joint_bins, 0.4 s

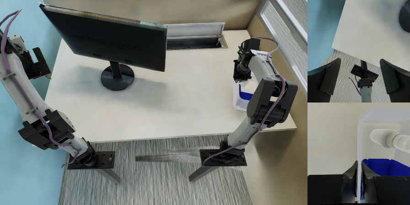R joints -14 97 78 -44 8 -4, 367 -426 138, 40 -25 -88, -24 -96 16, 6. L joints 36 84 110 -86 5 9, 232 467 328, 45 22 -86, 44 -90 0, 87. Camera -193 39 870, 51 -3 -86, -2 -100 2

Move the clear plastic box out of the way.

97 116 114 131 111 99 0 136 129 129 130 126 127 255
